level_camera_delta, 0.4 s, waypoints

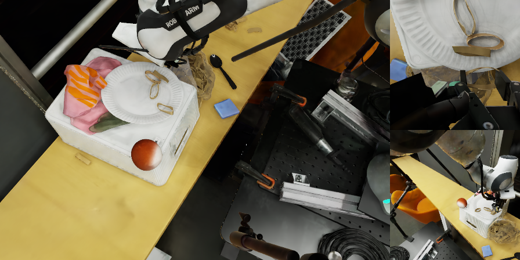R -88 716 535, -5 100 5, -84 -8 54, 41. Camera 945, 0 91 41, 100 0 0

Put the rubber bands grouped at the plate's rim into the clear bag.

R548470495507539519485
